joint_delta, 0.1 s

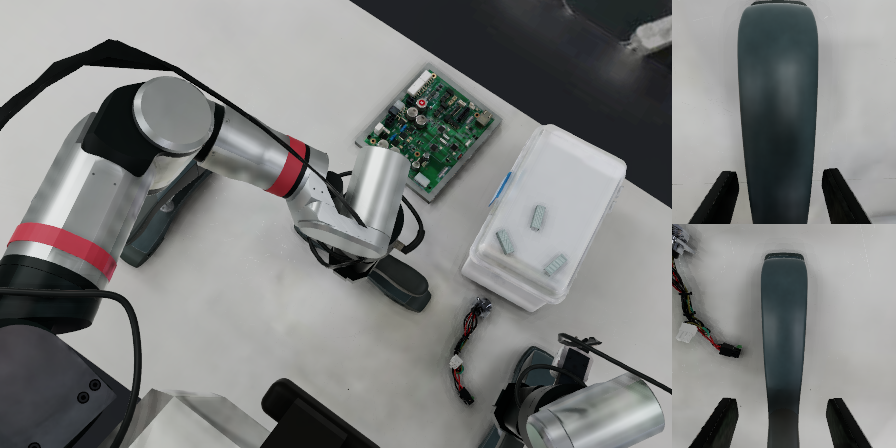R joints -44 -63 40 -119 121 -88 142, 285 -227 116, 0 0 -100, 10 -99 0, 65. L joints -91 43 -90 -85 -104 -62 109, 362 94 68, 0 0 -100, 100 1 0, 60. Camera 142 -11 1090, 22 16 -96, 58 -81 0

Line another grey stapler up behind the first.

R501499502501500503499499 L498502501497501499499501
